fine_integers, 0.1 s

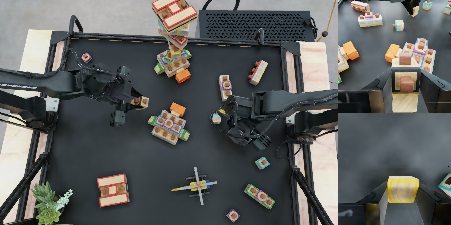R -25 -232 43, -24 23 -94, 69 72 0, 31. L 47 98 139, -1 -82 -58, -100 1 0, 31. Camera -223 -13 959, 28 2 -96, 5 -100 0
-2550,-23219,4289,-10466,-26169,-1773,3078,4680,9797,13896,16334,-16543,8412,3118

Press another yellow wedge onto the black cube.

-2470,-23241,5262,-10505,-26151,-1788,0,4702,9814,13868,16346,-16548,8418,0
